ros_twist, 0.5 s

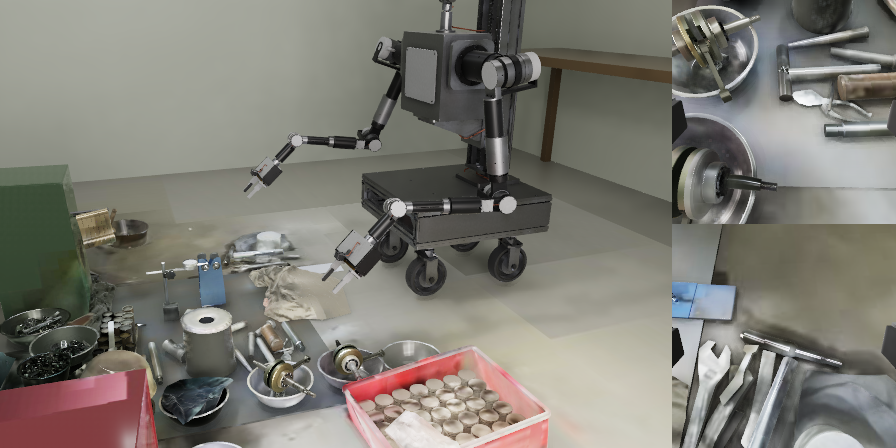R 700 -431 286, 72 -2 -69, -2 -100 0, 82. L 637 432 251, 72 3 -69, 4 -100 -1, 82. Base. Camera 1148 1916 1007, -31 -89 -34, -94 33 0

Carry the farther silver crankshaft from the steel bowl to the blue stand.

right_twist: {linear: {x: 0.000, y: 0.000, z: 0.000}, angular: {x: 0.00, y: 0.00, z: 0.00}}
right_gripper: {position: 0.082}
left_twist: {linear: {x: 0.000, y: 0.000, z: 0.000}, angular: {x: 0.00, y: 0.00, z: 0.00}}
left_gripper: {position: 0.082}
cmd_vel: {linear: {x: 0.042, y: -0.024}, angular: {z: 0.000}}
